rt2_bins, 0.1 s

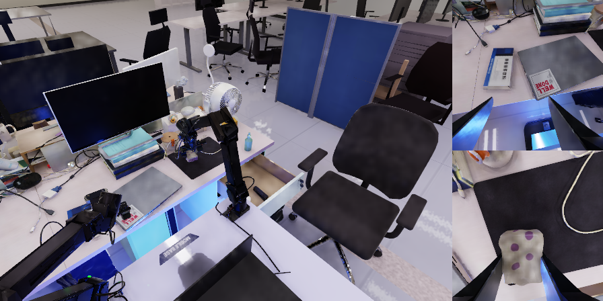R 395 -327 279, 27 -8 -96, -24 -97 1, 49. L 216 165 367, 73 -11 -67, -16 -99 -1, 87. Camera -497 217 1124, 59 -52 -62, -67 -75 0

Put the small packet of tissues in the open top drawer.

0 128 129 126 128 129 128 143 128 128 128 128 128 128 1
